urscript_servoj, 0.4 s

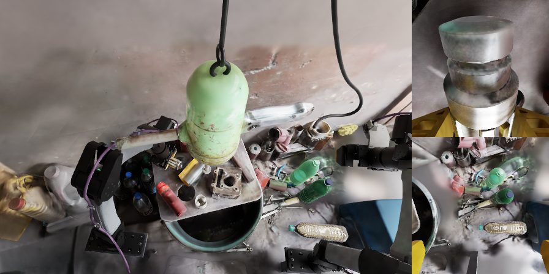R joints -13 77 97 -84 -6 -12, 271 -403 314, 46 1 -89, 2 -100 0, 93. L joints -19 106 68 -44 6 -87, 332 226 42, 9 -15 -98, 92 -37 14, 41. Camera -100 47 947, 53 3 -85, 9 -100 2
servoj([-0.2183, 1.3398, 1.6952, -1.4603, -0.1058, -0.2119]) # right
rq_move(0) # right
servoj([-0.3257, 1.8574, 1.1909, -0.7665, 0.1122, -1.5217]) # left
rq_move(143) # left

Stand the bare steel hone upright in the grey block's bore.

servoj([-0.3495, 1.8520, 1.1384, -0.6922, 0.0649, -1.7591]) # left
rq_move(255) # left
